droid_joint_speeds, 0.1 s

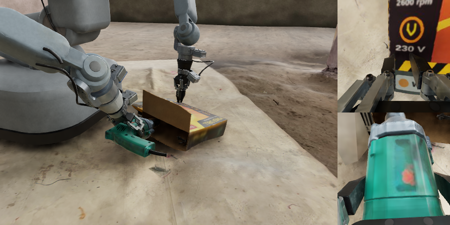R joints -66 33 -9 96 7 -11 -42, 273 -195 117, 8 53 -84, 98 -20 -3, 88. L joints -11 -51 97 -92 -125 31 -29, 337 170 105, -7 -10 -99, -34 -93 12, 21. Camera 627 -885 532, -28 87 -41, 95 31 0

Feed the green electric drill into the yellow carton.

[0.00, -0.01, 0.00, 0.00, 0.01, 0.00, -0.01, 0.35, 0.00, 0.00, 0.00, 0.00, 0.00, 0.00, 0.00, 0.80]
